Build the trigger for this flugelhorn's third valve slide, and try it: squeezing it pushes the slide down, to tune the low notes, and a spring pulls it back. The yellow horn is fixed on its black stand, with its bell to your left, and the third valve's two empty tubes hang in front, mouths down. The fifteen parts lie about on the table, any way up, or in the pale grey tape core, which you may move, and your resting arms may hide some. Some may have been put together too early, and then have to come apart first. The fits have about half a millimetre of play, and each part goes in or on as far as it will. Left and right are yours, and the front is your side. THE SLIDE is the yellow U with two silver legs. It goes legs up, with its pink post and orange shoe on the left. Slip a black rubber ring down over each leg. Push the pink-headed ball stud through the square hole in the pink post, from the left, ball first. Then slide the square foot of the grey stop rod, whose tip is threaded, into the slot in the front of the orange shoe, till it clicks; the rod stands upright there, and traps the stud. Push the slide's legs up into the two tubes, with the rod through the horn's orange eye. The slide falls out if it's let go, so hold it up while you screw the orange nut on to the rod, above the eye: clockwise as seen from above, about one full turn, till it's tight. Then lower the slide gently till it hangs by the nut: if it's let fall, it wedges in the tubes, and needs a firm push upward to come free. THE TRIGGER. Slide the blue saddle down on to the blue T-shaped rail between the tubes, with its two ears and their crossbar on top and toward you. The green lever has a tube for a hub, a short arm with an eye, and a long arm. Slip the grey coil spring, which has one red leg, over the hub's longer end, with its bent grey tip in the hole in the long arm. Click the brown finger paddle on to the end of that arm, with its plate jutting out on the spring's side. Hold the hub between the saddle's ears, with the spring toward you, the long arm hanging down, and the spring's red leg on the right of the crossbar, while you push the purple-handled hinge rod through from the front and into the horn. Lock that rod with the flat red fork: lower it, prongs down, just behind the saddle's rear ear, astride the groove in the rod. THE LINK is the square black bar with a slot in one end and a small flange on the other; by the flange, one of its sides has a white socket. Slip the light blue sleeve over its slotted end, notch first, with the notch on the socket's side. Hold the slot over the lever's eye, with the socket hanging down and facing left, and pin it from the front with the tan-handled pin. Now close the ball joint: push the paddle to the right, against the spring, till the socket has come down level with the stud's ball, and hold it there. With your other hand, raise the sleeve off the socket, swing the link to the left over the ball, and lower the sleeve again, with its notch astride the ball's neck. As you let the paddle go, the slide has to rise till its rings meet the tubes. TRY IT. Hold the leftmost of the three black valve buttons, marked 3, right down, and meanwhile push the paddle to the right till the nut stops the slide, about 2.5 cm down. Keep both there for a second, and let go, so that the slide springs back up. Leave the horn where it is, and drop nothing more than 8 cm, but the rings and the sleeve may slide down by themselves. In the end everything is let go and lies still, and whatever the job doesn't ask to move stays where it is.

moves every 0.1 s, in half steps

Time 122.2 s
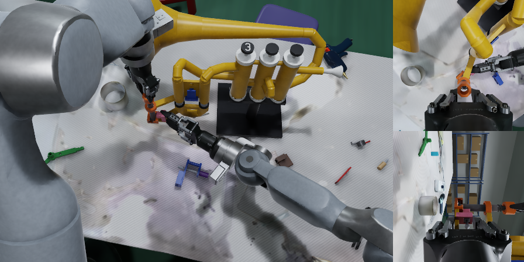C566 R473721363414499550499400496035e598684264 L469696359497600495568499427028e459561290

L500508500
L500504500
hold
L500502500
hold
L502502500
L502502500
L500504500
hold
L502504500
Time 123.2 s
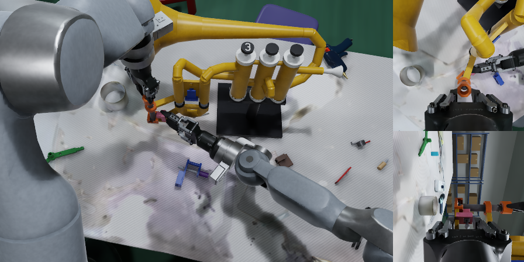C566 R473721363414499550499400496035e598684264 L469698359497600495568499427028e459562291

L502506500
L502510500
L502514500
L500500500
R498494502 L500500500
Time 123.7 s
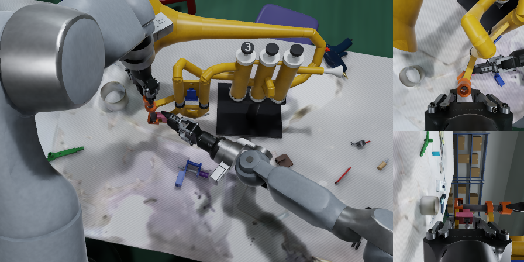C566 R473722363414499550499400496035e598684264 L469699359497600495568499427028e459563292

R498494502
R500496502
R500496502
R498496502 L500494500
R498496502 L500486500
L500488502
L500494502
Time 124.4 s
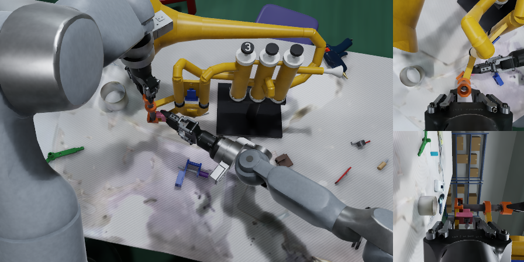C566 R473721363414498550500400496035e598684264 L469698359497600495568498427028e459562291

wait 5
L500500500
L500502500
hold
L500508500
L500512500
L502514500
L500500500
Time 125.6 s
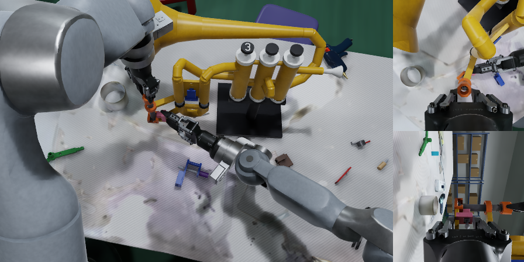C566 R473722363414499550499400496035e598684264 L469698359497600495568499427028e459562291

L500500500
hold
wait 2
L500498500
L500492500
L500494500
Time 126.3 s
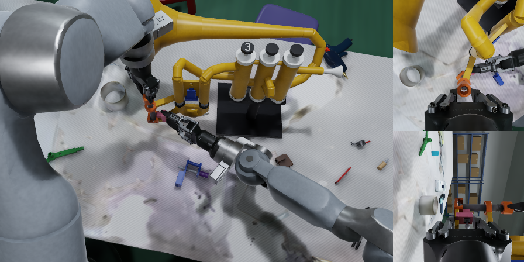C566 R473722363414499550499400496035e598684264 L469698359497600495568498427028e459562291

L498496502
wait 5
L500500498
L501502496502502498490
L501502496
L501504496
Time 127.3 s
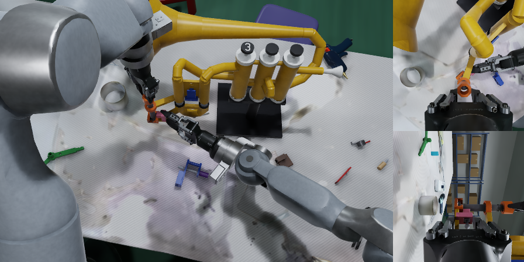C566 R473722363414499550499400496035e598684264 L469697359497600496568499426028e458562291

L502504500
L502504500
L502504500
L502504500
L502504500
L504504499
L504508499
L502512500
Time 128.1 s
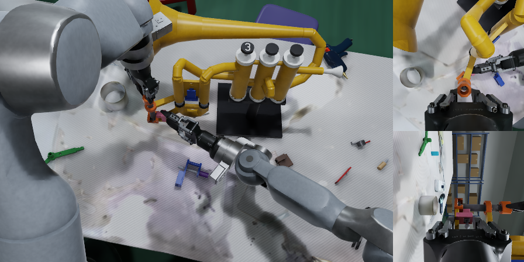C566 R473722363414499550499400496035e598684264 L469698359498600496568499427028e458562291

L502514498
L500500500
L500500500
hold
hold
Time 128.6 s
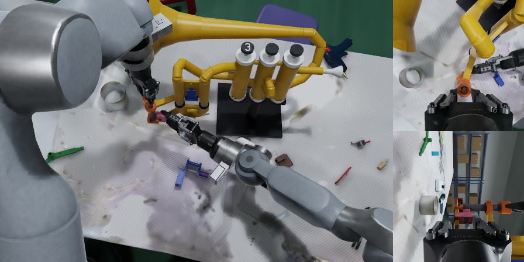C566 R473722363414499551499400496035e598684264 L469699359498600496568498426028e458562292

hold
L500504502
L500508502
L500512500
L502512500
L502510500
L500500500
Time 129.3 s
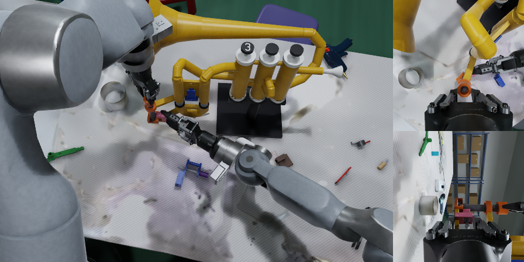C566 R473722363414499550499400496035e598684264 L469701359498600496568498427028e457563292

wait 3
L500500500500544500490
L500500500500586500490
L502502500500598500490e448506505
L502502500500598500490e436508507
L502502502500598498490
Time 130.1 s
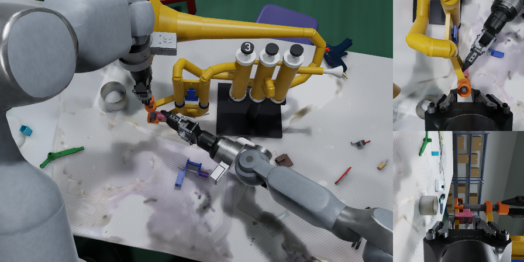C566 R473722363414499550499400496035e598684264 L468700358495600499495499400028e449564293

L502502500500598500490
L502502500500598500490e458508503
L502502498500598500490e446512503
L504502497500596500490
L504500497500598500490
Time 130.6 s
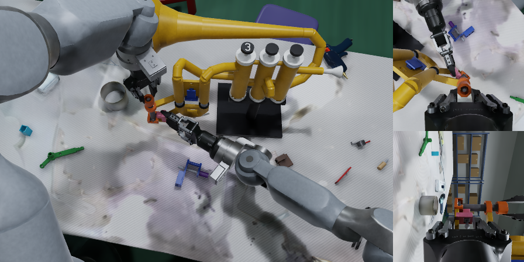C566 R473722363414499550499400496035e598684264 L467701358495600504416498446028e440566294

L502500498500598500490e442520504
L502500498500598500490e418534506
L504502497498554498490
L502502498498512500490
hold
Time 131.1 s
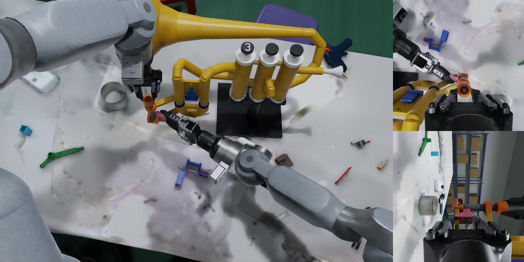C566 R473721363414499550499400496035e598684264 L466701358498600505400498495028e430570294

hold
hold
L502500500500500500514
L502500500500500500511
L500500500500500500510
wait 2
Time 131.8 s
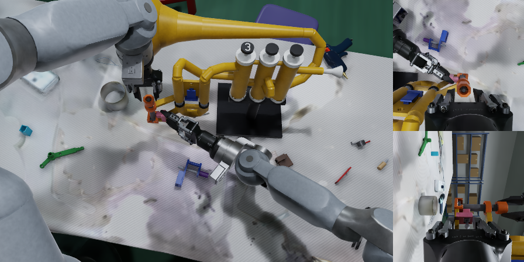C566 R473721363414499550499400496035e598684264 L466701358498600505400498495038e431570295

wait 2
L502500500500488500500
L502500500500476500500
L496500501500442500500
L494500503500410500500e508496501
L490498504500402502500e498504502
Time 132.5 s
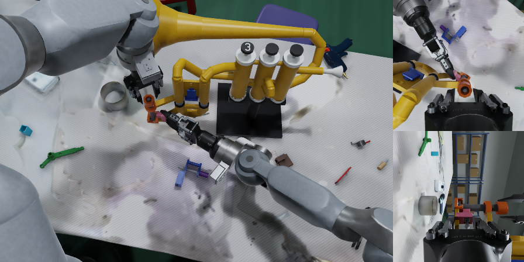C566 R473721363414499550499400496035e598684264 L467701358496600504416499446038e434568294

L498500498500402498500
L498500500500402500500
L494500501500402502500
L496500501500402500500e483512505
L494500501500402500500e479514506
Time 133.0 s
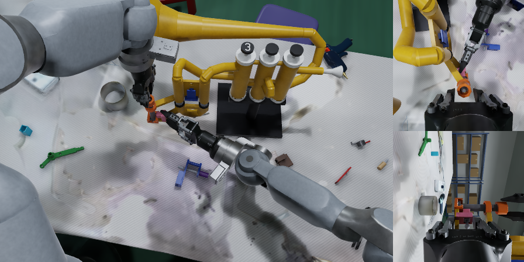C566 R473721363414499550499400496035e598684264 L468701358495600499494499400038e435569295

L500500502500402498500
L500500502500402498500
L498500500500402498500
L492500501500402502500e659446480
L487496506501438506462e623464485
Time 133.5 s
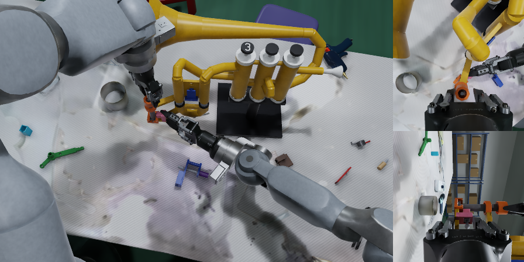C566 R473721363414499550499400496035e598684264 L471701359499600496568498427034e445565294

L485498505501470504462e563486491
L491500497500492500472
L493500497500498500472
L493500497498500500472
L494500499498544502490
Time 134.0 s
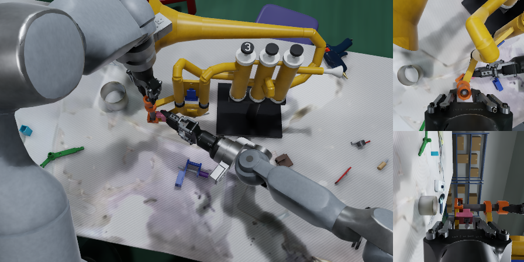C566 R473721363414499550499400496035e598684264 L470700359498600496569498427029e452564293

L494502499500588502490
L496502499500602500490
L495502497500602502490
L496500499500602502490e458508503
L494500501500602502490e446512505
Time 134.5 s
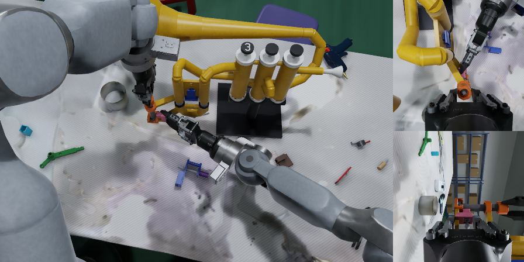C566 R473722363414499550499400496035e598684264 L469701358495600500490499401029e447564293

L496500501500602500490
L496500501500602502490
L496500503500602502490e464510502
L500500500500500500490
L500500500500500500490
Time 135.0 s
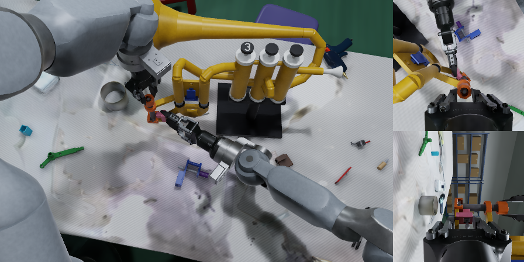C566 R473722363414499550499400496035e598684264 L467701357495600503429499429029e439566294

L496500501500530502490
L500500500500512500490
hold
hold
L500500500500502500514
L500500500500502500511
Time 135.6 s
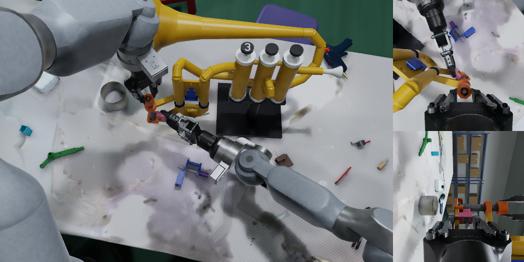C566 R473722363414499550499400496035e598684264 L467701358495600504423498436032e440566294

L500500500500500500509
hold
hold
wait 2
L498498502500488500500
L496498503500476500500
